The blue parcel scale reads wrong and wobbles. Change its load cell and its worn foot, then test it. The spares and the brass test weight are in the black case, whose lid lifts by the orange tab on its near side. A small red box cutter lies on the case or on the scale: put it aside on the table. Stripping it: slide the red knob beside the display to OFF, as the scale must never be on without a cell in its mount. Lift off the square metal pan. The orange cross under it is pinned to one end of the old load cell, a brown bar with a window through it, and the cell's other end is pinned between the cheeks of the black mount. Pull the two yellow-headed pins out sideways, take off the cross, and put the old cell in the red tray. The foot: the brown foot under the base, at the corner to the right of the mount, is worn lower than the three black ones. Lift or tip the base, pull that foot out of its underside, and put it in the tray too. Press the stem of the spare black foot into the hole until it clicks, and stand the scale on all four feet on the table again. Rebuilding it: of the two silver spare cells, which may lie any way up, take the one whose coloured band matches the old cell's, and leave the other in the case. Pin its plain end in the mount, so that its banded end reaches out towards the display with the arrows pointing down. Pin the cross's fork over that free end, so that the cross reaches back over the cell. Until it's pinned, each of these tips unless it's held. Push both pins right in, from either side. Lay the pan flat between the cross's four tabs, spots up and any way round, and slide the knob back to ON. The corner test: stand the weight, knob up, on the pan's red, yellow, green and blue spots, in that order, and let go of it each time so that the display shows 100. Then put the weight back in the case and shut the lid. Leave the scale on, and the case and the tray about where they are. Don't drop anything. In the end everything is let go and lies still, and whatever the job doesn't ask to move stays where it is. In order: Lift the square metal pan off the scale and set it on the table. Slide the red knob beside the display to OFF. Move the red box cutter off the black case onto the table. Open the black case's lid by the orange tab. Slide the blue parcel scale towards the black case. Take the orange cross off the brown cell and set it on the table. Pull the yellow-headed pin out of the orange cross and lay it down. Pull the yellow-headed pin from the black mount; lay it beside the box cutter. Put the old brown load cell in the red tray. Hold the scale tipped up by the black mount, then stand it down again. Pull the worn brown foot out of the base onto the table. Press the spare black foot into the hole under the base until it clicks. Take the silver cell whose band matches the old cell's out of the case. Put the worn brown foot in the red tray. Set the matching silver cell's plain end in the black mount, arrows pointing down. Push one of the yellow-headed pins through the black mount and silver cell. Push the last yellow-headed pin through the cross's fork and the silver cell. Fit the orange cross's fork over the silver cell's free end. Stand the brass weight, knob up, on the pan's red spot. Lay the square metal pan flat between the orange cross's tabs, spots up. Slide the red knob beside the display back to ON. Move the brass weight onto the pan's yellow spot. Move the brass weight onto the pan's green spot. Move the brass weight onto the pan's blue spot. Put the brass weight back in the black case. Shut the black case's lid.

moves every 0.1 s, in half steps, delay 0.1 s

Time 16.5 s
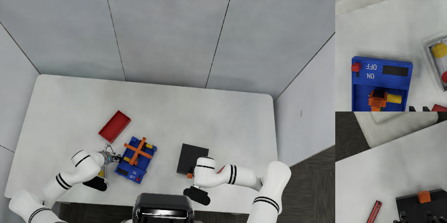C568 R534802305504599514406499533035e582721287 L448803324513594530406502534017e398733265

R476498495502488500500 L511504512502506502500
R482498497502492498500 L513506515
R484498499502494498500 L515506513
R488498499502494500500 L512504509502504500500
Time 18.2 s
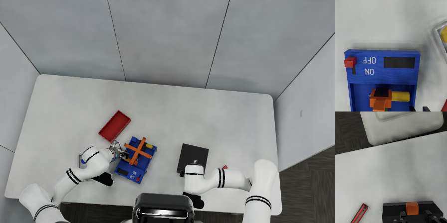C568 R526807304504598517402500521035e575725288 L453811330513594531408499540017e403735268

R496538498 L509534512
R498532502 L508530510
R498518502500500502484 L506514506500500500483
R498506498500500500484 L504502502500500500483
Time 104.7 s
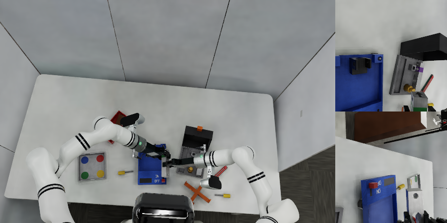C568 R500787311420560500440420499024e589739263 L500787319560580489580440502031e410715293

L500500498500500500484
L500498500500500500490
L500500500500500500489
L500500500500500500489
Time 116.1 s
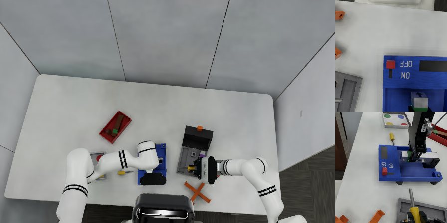C568 R525804313441580513499483598014e594739253 L484812319499599512400499497022e435725294

R457500526504498504490 Le496490506
R449506534506496504490 Le496488508
R436504541508496504490
R444510547506498504490
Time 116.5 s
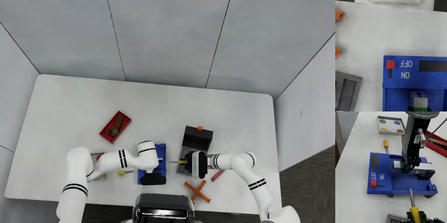C568 R516805319439578515498479598014e589741259 L484812319499599512400499497022e435724295

R452514548504498504490
R469508531
R477506529
R483514533
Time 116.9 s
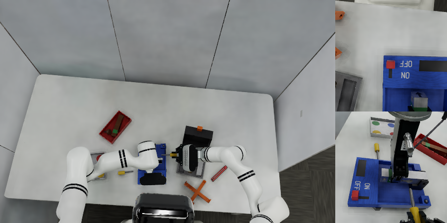C568 R508807327438577517497477597014e582742266 L484812319499599512400499497022e435724295

R481510533e469500525
R483504523
R485506515
R489506517
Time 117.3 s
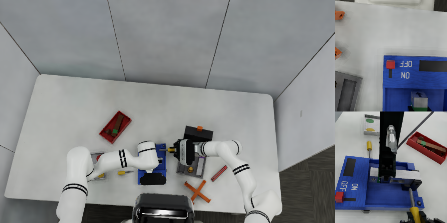C568 R505810333438577517497476597014e577741270 L484812319499599512400499497022e435723295

R491504516
R493502512
R494502510
R494502510
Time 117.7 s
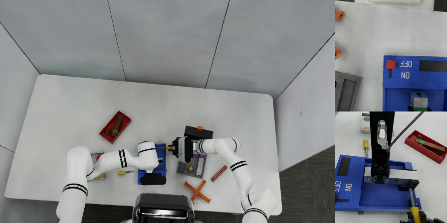C568 R504811335438577517497477597014e575741273 L484812319499599512400499497022e435723295

R492502510
R492502510 Le496490506
R494500508 Le496490506
R496498504
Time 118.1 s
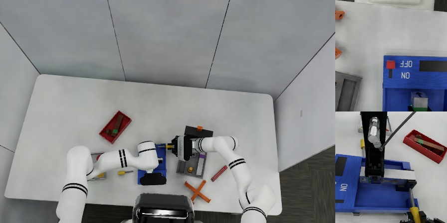C568 R503812337438577517497476597014e573740274 L484812319499599512400499497022e435723296

hold
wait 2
L500500502498500498506
R496498504 L500498502496502498500
R494500502
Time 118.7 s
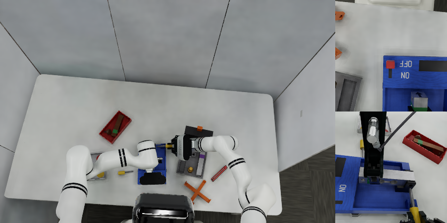C568 R503812338438577517497476597014e573740275 L484812319500599511400500498022e435722296

R492500500
R492500500
R492500500
R490500498
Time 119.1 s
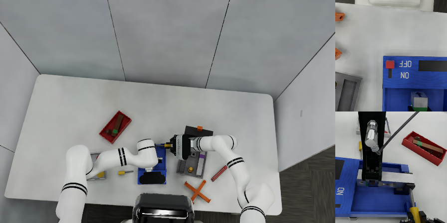C568 R501812338438576517497476597014e572740275 L484812319500599510400500498022e434722296

R488502499
R484500499502500502507
R482500499
R482500499e500496506
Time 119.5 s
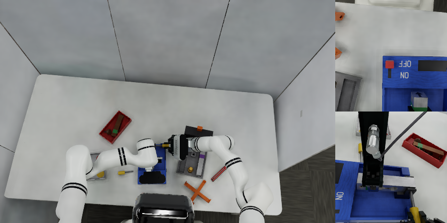C568 R499812338437576517497476597014e571740275 L484812319500599510400500498022e434722296

R480500499e500494508
R484500501
R486500499
R490500498
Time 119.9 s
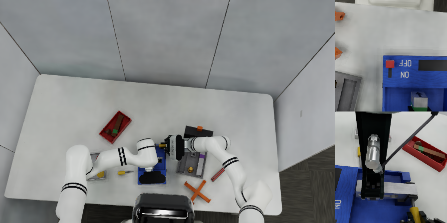C568 R495812338437576518498476597015e570740276 L484812319500599510400500498022e434722296

R492500500
R490500500
R488500499
R488500499
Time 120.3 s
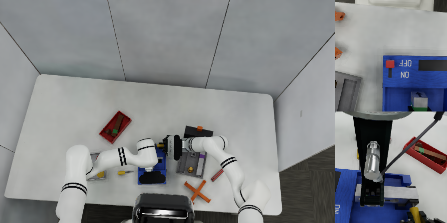C568 R493812338437576517498476597015e569740277 L484812319500599510400500498022e434722296

R488500499e500492510
R488500499e502492510
R496498500
hold
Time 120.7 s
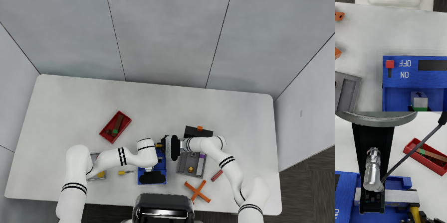C568 R492812338437576518497475597015e569739278 L484812319500599510400500498022e434722296

hold
hold
R498500500500500500514 L500500500500500500515
R498500500500500500512 L500500500500500500515
R500500500500500500508 L496500500500500502510
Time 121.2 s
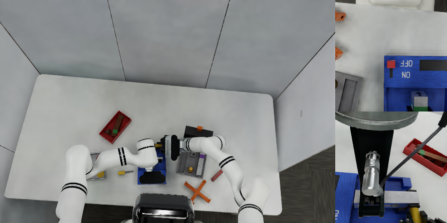C568 R491812338437576518498475597022e569739278 L485812319500599510400501498030e434722296

L496500500
L496502500
hold
hold
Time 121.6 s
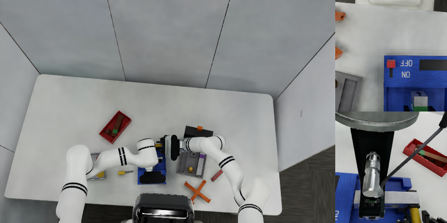C568 R491812338437576518498475597026e570739278 L485812319500599511400500498035e434721296

R522476489500498496500 L496466494498496498500
R541452478500494494500 L494430490498492498500
R549456466503486486500 L480442497494482492489
R542468450503478478500 L466468495491472488489
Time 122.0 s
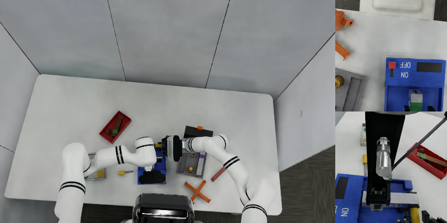C568 R495805334439577515493475597026e574737277 L485803317502600508400503494034e432719297

R524482465503484484500 L466488497494478494493
R523482469503484482500 L472498495492478492500
R522478449503476476500 L470500493489468486500
R526476445505470474500 L460502494487464485500
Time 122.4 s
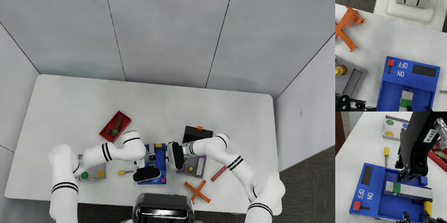C568 R499800324448585508476476594026e579733279 L479800316508600503403509476025e423719296

R534482444507472474500 L460502494487466485500
R540490446505474476500 L462502494487466487500
R546498446505474476500 L464500494487466487500
R533500469503484484500 L476500497492478490500
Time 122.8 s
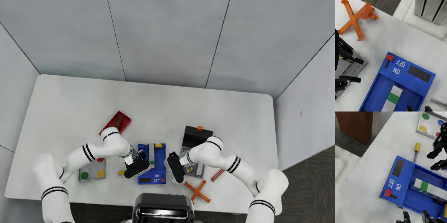C568 R506797311463593502453480586026e581728283 L472800314519598497414515452025e412722290

R533504471503484486500 L476502497494480492500e475514471
R546510458503480482500 L476500495492474490500e470518465
R544510460501482482500e506504494 L474504491492478492500
R544512464503484484500e504506492 L476502493492478490500
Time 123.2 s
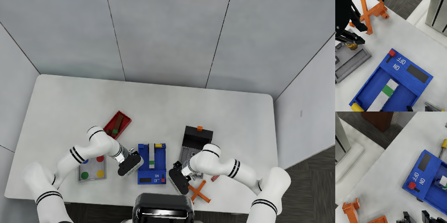C568 R513799303475597499440485578026e582726283 L467800314526596495424518438025e406724283

R546514454503480482500 L474500495491474488500
R544514458501484484500 L474502495492476490500
R544512464503484484500 L474504495492476490500
R550514456503482482500 L472506495491472488500
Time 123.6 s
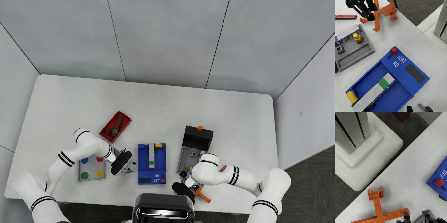C568 R522801294486599499428491569026e583727282 L463800312535594494436519425025e400726277

R542512462503484484500 L472508495492476492500
R537510470501486486500 L470514493490474490500
R535508470501486488500 L468516493489468486500
R519504483502492492500 L460524490487464487500
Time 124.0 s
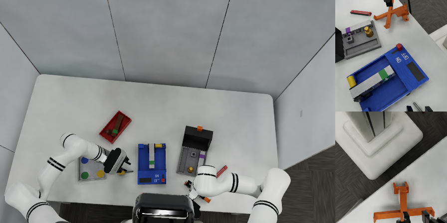C568 R530804286498600499420499560026e584727282 L458802311543590496453518413025e396728269

R506502496 L464524490487464485500
L464524490487464485500
L465524488485464485500
L468524489485466485500
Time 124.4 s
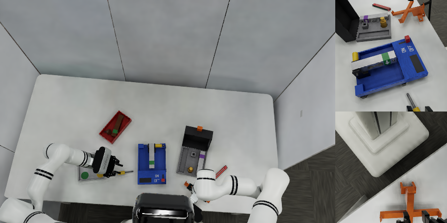C568 R532804285500600500419500558026e584727282 L450807309553585500479513403025e393730259

L470522491489468486500
L482514495494478490500
L486512493494482492500
L486510497494482492500
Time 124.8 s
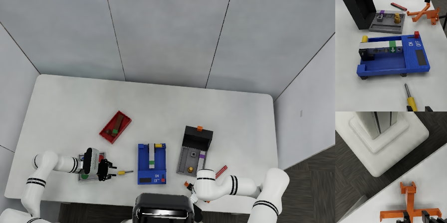C568 R532804285500600500419500558026e584727282 L445811308560580505498507400025e392732252

L484512495494484492500
L488508499496486494500
L492506498496490496500
L492506498498492496500
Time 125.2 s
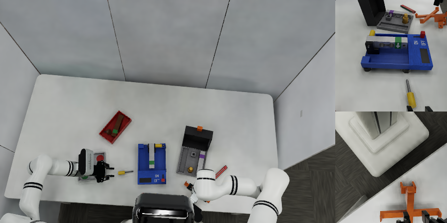C568 R532804285500600500419500558026e584727282 L442812307563578508509503400025e393733250

L490506498498490496500
L490508498496490496500
L490506500496490496500
L494504500498494496500
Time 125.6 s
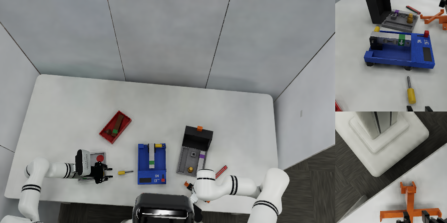C568 R532804285500600500419500558026e584727282 L440814306564576510515501401025e393733249

hold
hold
hold
hold
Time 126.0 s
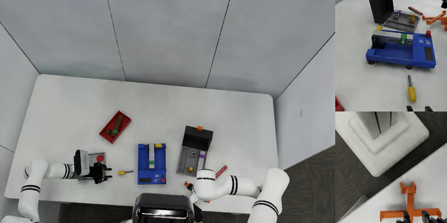C568 R532804285500600500419500558026e583728282 L439814306565575511517500401025e394734249

R496524494 L522512503
R491546488 L542524508
R487550485 L548528508
R487544489 L540526508
R492538492 L530526507
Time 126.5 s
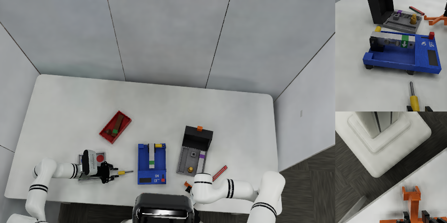C568 R531813283501600500419501558026e582731279 L447818307565575511517500401025e397736250

R496532494 L524524505
R498518496500502502480 L514514503500500502481
R498504498500502502480 L504506502500500502481
R498500498498500502490 L498502502502500500490
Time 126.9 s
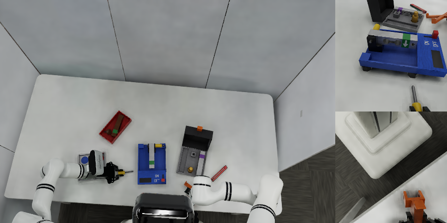C568 R530818283500600500419500559015e582733277 L451822308565575511517499401015e399739251

R498500498498500500494 L498502500500500500493
R500500500500500500494 L500500502500498500493
R500500500500500500494 L500500502500498500493
R498470500 L504474502502502500490
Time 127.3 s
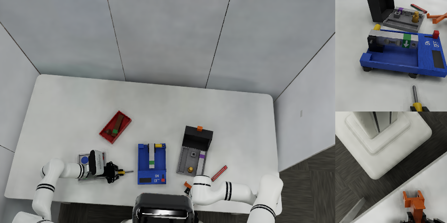C568 R530818282500600500419500558014e582733278 L451822308565575511517500401014e399738251

R496440502 L506446502506504498490
R485436517506492502490 L512458507514508495490
R475442527510486502490e475486527 L518482509516510493490
R471448529510486502490 L524488509516508493490
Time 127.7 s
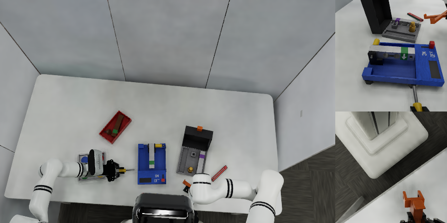C568 R528807284499600502417498556014e580730281 L454815310567573513512506401014e398738249

R459466532512482501490 L531488513516508491490
R450478540514478501490 L535490512518510491490
R454484538512480503490 L532490511514508493490
R452486538512480503490 L534492508508504496490
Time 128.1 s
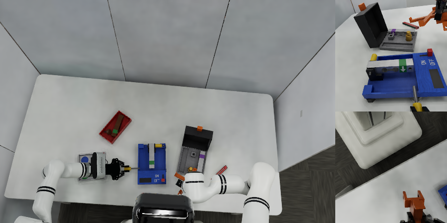C568 R520801291497599510411493545014e573727287 L459813311572568516506518402014e400740248

R446486544516478503490 L536496508
R450486538514482503490 L532498505502502498490
R454488538512482503490 L516498501
R448486544514478503490 L506500502
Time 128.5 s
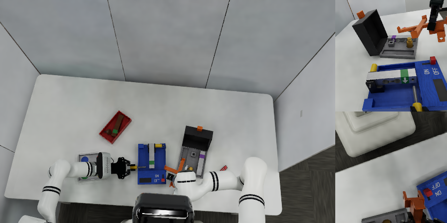C568 R510798300493598519406487531014e567725290 L466812313573566517505520402014e402741248

R452486538514482503490 L502500500
R452488536514482503490
R448488542514478503490
R452486538512482503490
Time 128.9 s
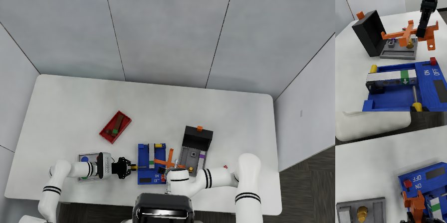C568 R501796308488595528403483516014e563722293 L466812313574566517505520402014e402741248

R457488532512484503490e480498503
R461492530512484501490e484500501
R465494526508488502490
R471494519506488502490
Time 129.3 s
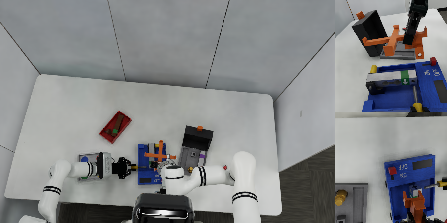C568 R493794315483593534402481503014e559721294 L466812313574566517505521402014e402741248

R479494513506492502490
R486504509504496502490
R492512504
R494514504
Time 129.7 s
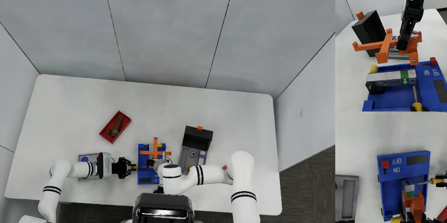C568 R489794318480591536402479498014e558721294 L466812313574566517505521402014e402741248

R494512502502498500490
R494510502
R494510502
R496510502500498500490
